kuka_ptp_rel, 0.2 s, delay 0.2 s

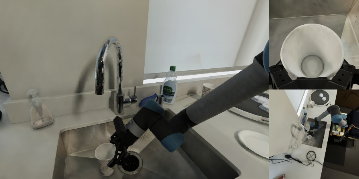R joints -160 -48 104 -166 -53 -59, 530 489 -89, 5 65 -76, 100 -8 0, 76. Camera 139 553 399, 84 -36 -41, -37 -93 4

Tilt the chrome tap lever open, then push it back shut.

PTP_REL {A1 -0.01, A2 -0.01, A3 0.07, A4 -0.08, A5 -0.03, A6 0.07}
GRIP(76.0)
